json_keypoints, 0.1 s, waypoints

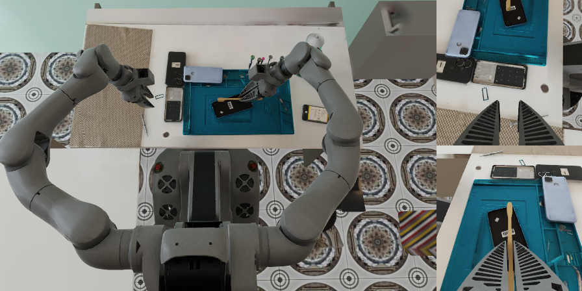R 578 -162 62, -4 55 -83, 100 5 -2, 9. L 544 200 113, 5 -27 -96, -100 -9 -3, 33. Camera -6 -43 1244, 31 -1 -95, -2 -100 1
{"right": {"points": [583.1, -228.6, 161.7, 563.7, -162.8, 62.2, 593.1, -161.4, 61.7]}, "left": {"points": [537.9, 232.8, 228.2, 518.0, 197.6, 112.2, 571.0, 202.5, 113.8]}}

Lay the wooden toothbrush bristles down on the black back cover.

{"right": {"points": [585.9, -227.4, 165.3, 572.6, -160.0, 66.4, 592.5, -159.1, 66.3]}, "left": {"points": [530.1, 239.0, 219.1, 505.2, 228.0, 98.8, 558.2, 205.6, 103.7]}}
